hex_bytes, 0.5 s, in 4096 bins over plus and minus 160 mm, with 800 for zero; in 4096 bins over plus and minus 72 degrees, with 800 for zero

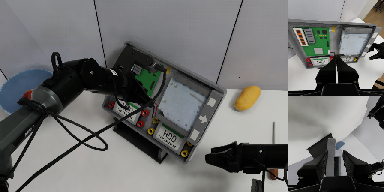R 171 650 293, -85 47 23, -50 -60 -63, 43. L -14 534 423, 52 76 40, 72 -13 -68, 0. Camera 774, -2 79 61, 100 2 0

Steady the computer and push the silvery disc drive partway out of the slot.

7F97FA802800800800932800800800800800800FFF
